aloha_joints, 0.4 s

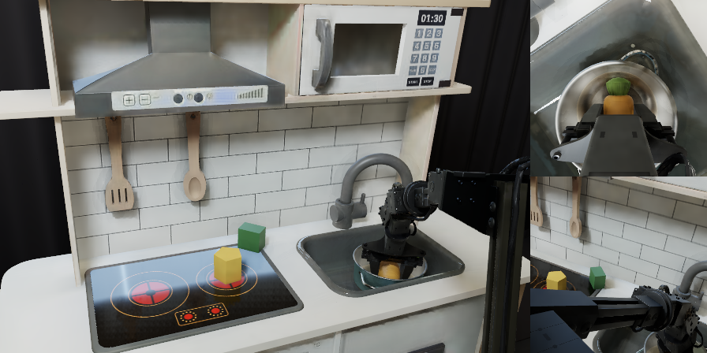R joints -25 17 10 -7 44 17, 348 -178 33, 25 -20 -95, -61 -79 0, 36. Camera -185 331 480, 83 -42 -38, -44 -90 4
[-0.442, 0.303, 0.182, -0.127, 0.767, 0.289, 0.71]

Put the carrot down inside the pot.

[-0.444, 0.304, 0.183, -0.127, 0.765, 0.291, 1.00]
